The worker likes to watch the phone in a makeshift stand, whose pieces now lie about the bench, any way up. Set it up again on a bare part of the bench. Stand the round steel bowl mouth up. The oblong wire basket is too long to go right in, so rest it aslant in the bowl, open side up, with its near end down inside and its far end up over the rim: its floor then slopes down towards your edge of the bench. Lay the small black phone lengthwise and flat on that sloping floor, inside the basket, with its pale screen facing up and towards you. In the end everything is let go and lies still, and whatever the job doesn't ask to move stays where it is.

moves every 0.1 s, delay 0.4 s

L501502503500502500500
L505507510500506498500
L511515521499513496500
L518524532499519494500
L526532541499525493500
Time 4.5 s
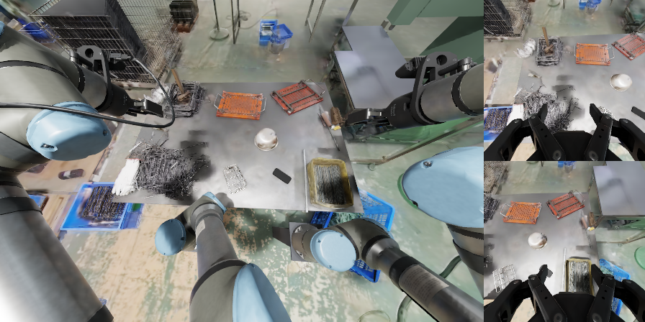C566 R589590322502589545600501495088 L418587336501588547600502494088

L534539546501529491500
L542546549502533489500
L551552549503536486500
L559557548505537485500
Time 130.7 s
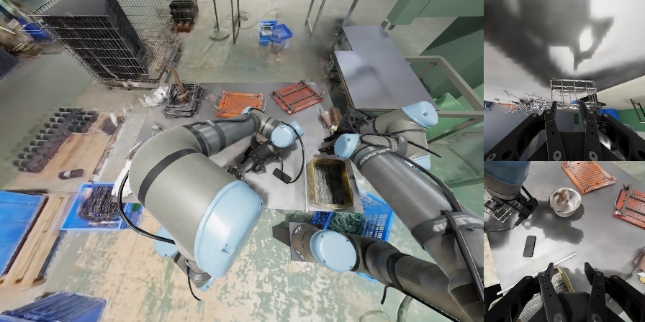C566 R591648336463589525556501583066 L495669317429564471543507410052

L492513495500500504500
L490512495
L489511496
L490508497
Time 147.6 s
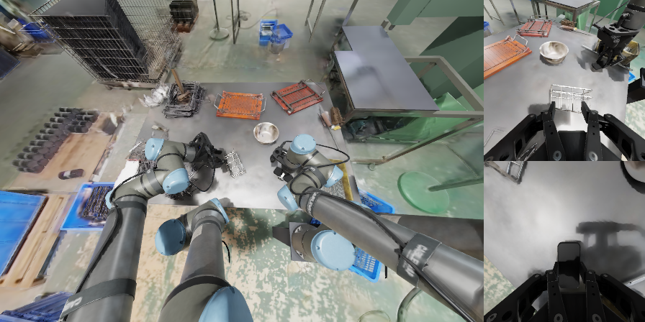C566 R549681311501600500562500579045 L471654327561575526548491413058

R501499500497502500490
R502498500494504500490
R503497499490506500490
R504494499487508500490
R505492499484510501490
R506490499482512501490
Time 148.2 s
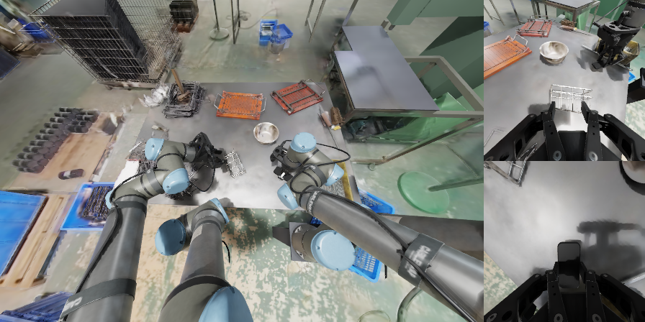C566 R550680311501600498563501578045 L471654327561575526548491413058

R506487499480514502490
R507483501478516502490
R507478503477519503490
R507474506475521504490
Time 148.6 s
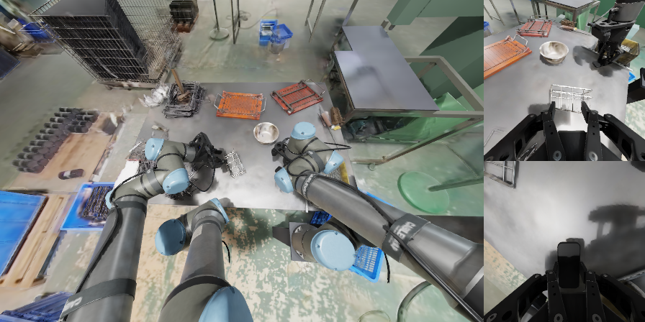C566 R551678311499598481570514570045 L471654327561575526548491413058

R507471508475522506490
R508467513474524507490
R510464517475525507490
R512462522474526507490
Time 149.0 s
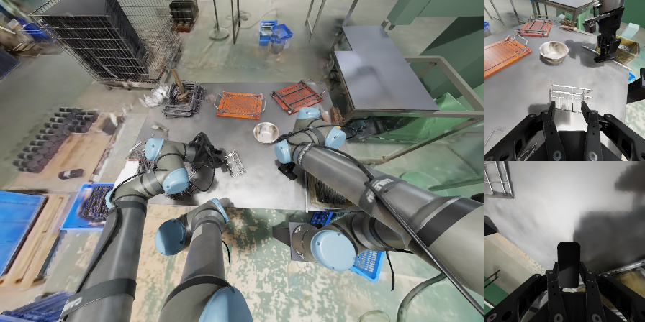C566 R553672311490589455582532547045 L471654327561575526548491413058

R514461526475527508490
R517461531476528508490
R520461535477528508490
R524463537478527508490
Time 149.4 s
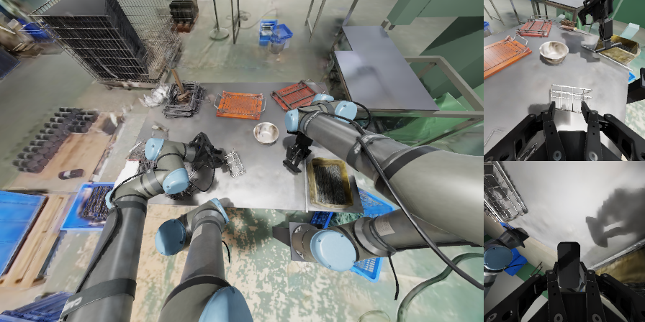C566 R556660316467569435587548507045 L471654327561575526548491413058

R527465538479527508490
R530468538481526508490
R532472537482524507490
R533476535484521507490
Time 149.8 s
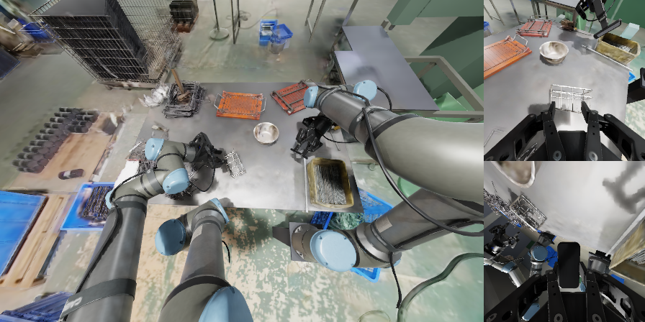C566 R562645328439544434577551462045 L471654327561575526548491413058

R532481531486519506490
R529485526489517505490
R525488521491514504490
R519491515493510503490
